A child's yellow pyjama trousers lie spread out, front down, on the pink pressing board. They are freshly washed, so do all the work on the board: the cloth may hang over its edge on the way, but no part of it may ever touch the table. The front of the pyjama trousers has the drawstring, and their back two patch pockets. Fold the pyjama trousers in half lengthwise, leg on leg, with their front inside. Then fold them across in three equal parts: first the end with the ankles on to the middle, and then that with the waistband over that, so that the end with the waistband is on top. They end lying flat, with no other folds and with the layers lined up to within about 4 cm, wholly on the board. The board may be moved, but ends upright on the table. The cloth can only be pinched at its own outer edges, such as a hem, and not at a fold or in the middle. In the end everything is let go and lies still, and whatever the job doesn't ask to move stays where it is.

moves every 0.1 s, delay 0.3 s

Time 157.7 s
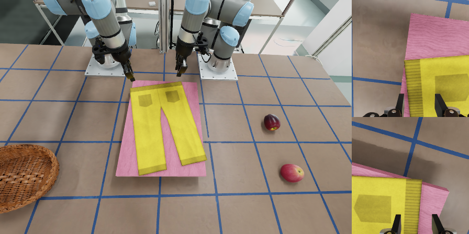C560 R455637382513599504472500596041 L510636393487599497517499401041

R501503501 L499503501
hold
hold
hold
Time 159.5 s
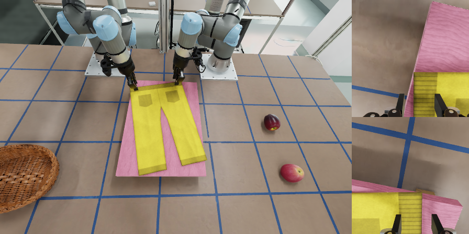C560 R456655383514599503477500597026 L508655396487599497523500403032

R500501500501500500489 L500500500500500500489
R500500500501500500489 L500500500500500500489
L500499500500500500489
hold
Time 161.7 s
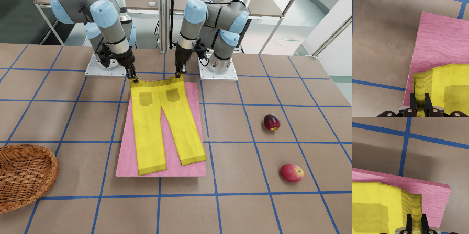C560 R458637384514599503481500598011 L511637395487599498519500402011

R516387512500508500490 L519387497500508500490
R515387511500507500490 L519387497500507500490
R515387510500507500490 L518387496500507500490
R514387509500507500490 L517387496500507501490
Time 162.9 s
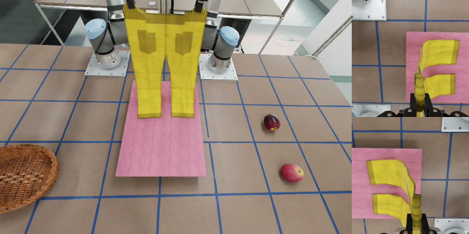C560 R468560389514599500497500600011 L522559390486599499503500400011

R499437556 L500438555
R499464571 L499465570
R498484579 L499485578
R498505565 L500506564
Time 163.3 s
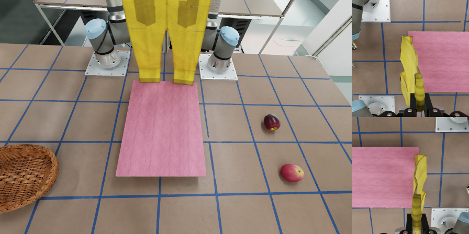C560 R469536392514599500498500600011 L523535393486599499502499400011

R498520548 L500521548
R498521529 L500521529
R499517516 L500517515
R500511508 L500511507
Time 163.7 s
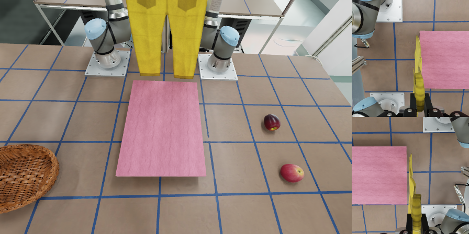C560 R469530409514599500498500600011 L522530410486599499502500400011

R500506504 L500506503
R500503502 L500503501
hold
hold
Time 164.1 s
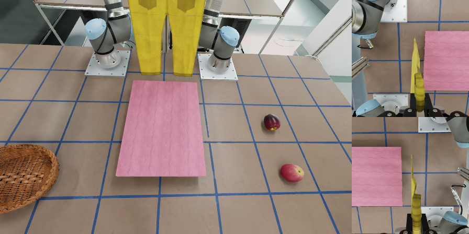C560 R468534414514599500498500600011 L523534415486599499502500400011

hold
R500501487 L500501487
R500502475 L500502475
R501503456 L501503457
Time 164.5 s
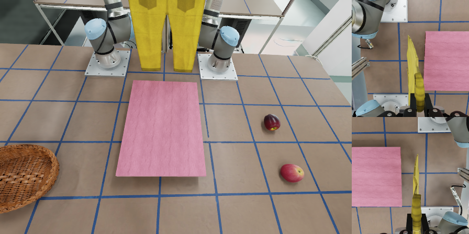C560 R468534415514599500498500600011 L523534416486599499502500400011

R501503442 L501504442
R502504432 L501504432
R501504426 L501505426
R501507423 L501507423
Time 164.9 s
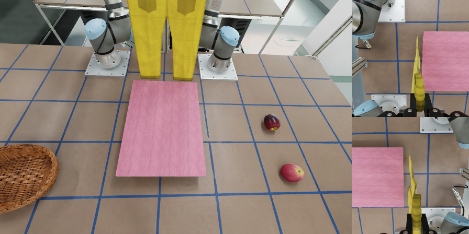C560 R468535410514599500498500600011 L523535411486599499502500400011

R501509422501500500490 L502509422
R501516423 L502517423502500500490
R501523424503500500490 L502523424503500500490
R501533427504500500490 L502533427505500500490
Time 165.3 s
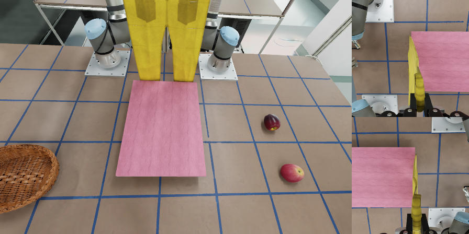C560 R469536393514599500498500600011 L523536394486599500502500400011

R501541429505500500490 L502541429505500500490
R501548431506500500490 L502549431506500500490
R501554432507500500490 L502555432507500500490
R501559432508500500490 L501560432508500501490
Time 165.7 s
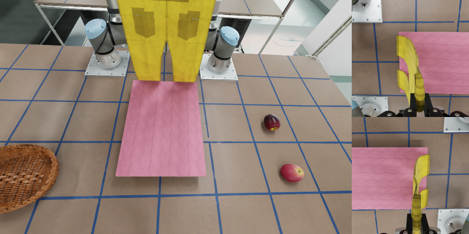C560 R469543373513599503498498600011 L523542374486599502502502400011

R501562431509500500490 L501563431508500501490
R500566430509500500490 L501566430509500501490
R500568429509500500490 L502568429509500500490
R500571427509500500490 L502571427509500500490
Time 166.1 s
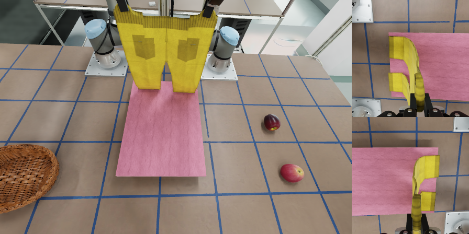C560 R470554358513599508498493600011 L523554359486599507502507400011

R501573426509500500490 L502573426509500500490
R501576425509500500490 L502575425509500500490
R501577423510501500490 L502577424510500500490
R501579423510501500490 L502580423510500500490
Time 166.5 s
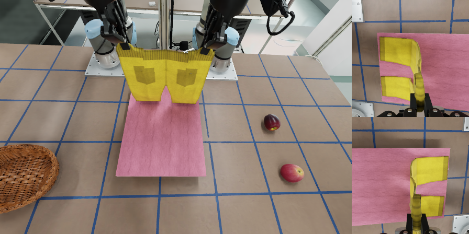C560 R470570342513598515498485599011 L524570342486598514502515401011

R501581422511501500490 L502582422511500500490
R500583422511500500490 L502583422511500501490
R500584422511500500490 L502585422512500501490
R500586423511500500490 L502586423512500501490
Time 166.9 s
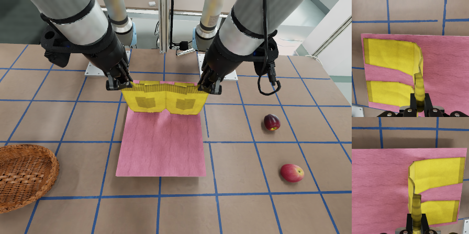C560 R470588324513596523498477597011 L524588324486597522502523403011

R500587424512500500490 L502587425512500500490
R500588429512500500490 L502588429512500500490
R500588433512500500490 L502588434512500500490
R500585443511500500490 L502585444511500500490
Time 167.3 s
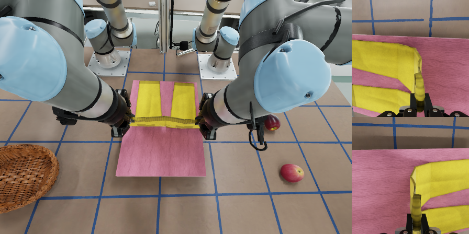C560 R471608305512594532499468595011 L524608306486594531502532405011

R500582452510500500490 L502583453510500500490
R499571463508500500490 L501572464508500500490
R499560472507500499490 L501561472507500500490
R499542480505500499517 L501543480505500500517
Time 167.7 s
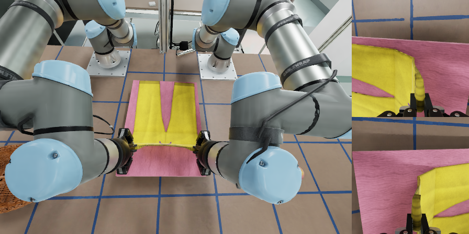C560 R471629289512590541499459591011 L525628290486590540502541409011

R499527486503500499517 L501527486503500500517
R499515491502500500517 L501515491502500501517
R499508494501500500517 L501508495501500501517
R499504496501500500510 L501506497501500501516
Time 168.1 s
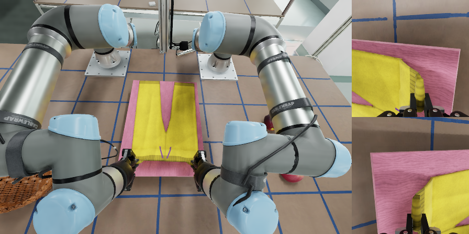C560 R471644281512588547498453588011 L525644282486588546502546411011

R499502498 L501503498
R499501499 L501502499
hold
hold
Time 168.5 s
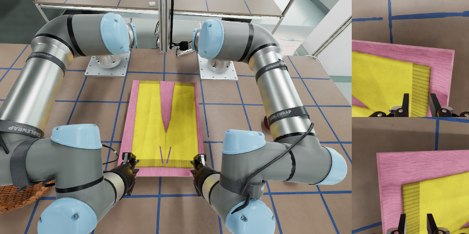C560 R471646280512587547498453588028 L525646281486587546502547412028

hold
hold
hold
hold
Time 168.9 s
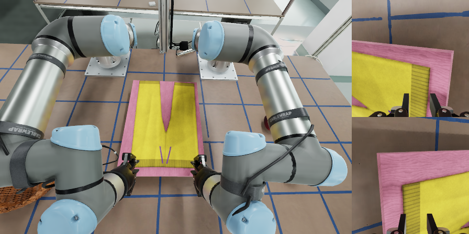C560 R471646280512587548498452588028 L525646280485587547502547412028

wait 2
R500489497494500501500 L501489498494501498500
R499478494488500503500 L501477495488501496500
R504472495484494501500 L503471510483507497500
R509469496481488500500 L504468525480512499500
R515474500483482497500 L505474544481518502500
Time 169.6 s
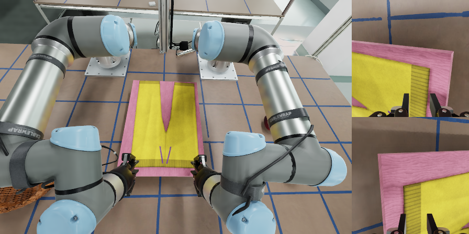C560 R471646279512588547498453588028 L525646280486588546502547412028

R519479503485477495500 L505480559483523504500
R523485506488473493506 L505486570485527505505
R525489507490471493506 L505491578487529505505
R528492509491468492508 L506494584488532505508
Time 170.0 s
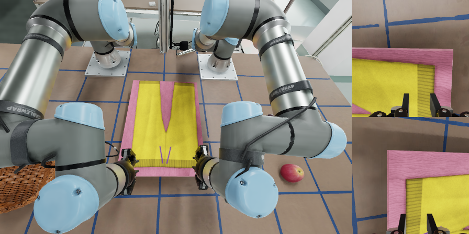C560 R472640278509593535491466594028 L526639285490594533494533406028

R530494510492467492508 L506496589489534505508
R535496513491464492505 L506498594489537505507
R540497515491462492500 L507499598489539505500
R548499518490459492500 L507501602489542505500
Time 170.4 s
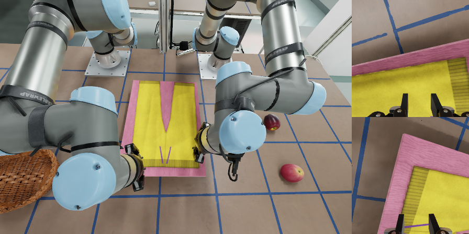C560 R478637280507596528467475591033 L527637302493597525471522407032

R555500520489457492500 L507502606489544505500
R565502523488454493500 L507504608489546504500
R573504526487452494500 L507506610489548504500
R581505529486451496500 L507508609489549503500
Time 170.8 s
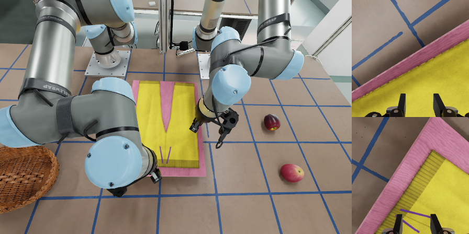C560 R487637283506597523439485578037 L529636325495598518442512419037

R587507532485450497500 L508510608489550502500
R588507532486451498500 L507511603490549501500
R587508532486453499500 L507511598490547500500
R574507527488461500500 L506510582492540499500
